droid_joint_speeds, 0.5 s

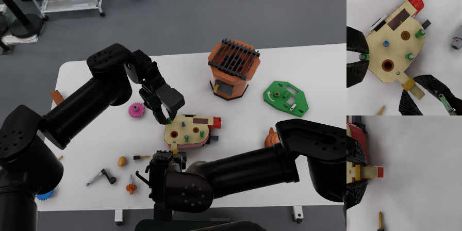R joints -71 -11 109 -104 56 20 82, 393 75 45, 49 -3 -87, 5 100 0, 28. L joints -72 24 -82 -58 -5 -16 -81, 504 91 69, -18 -17 -97, -67 75 -1, 13. Camera 155 -3 854, 42 9 -90, 3 -100 -9

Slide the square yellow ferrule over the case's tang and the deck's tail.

[-0.02, 0.00, -0.03, 0.08, -0.04, -0.07, -0.05, 1.00, 0.00, 0.00, 0.00, 0.00, 0.00, 0.00, 0.00, 1.00]
